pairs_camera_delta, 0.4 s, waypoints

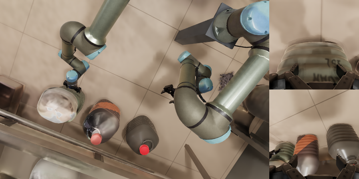R 211 55 1125, -57 27 78, 63 75 20, 87. L -530 0 1417, -31 31 90, 88 46 15, 87. Camera 1531, 5 22 -97

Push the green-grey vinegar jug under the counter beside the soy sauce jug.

R: position x=+0 y=+0 z=+0 grip=+1 | L: position x=-8 y=+14 z=-9 rotation rx=-0.8 ry=-0.7 rz=-0.2 grip=-1
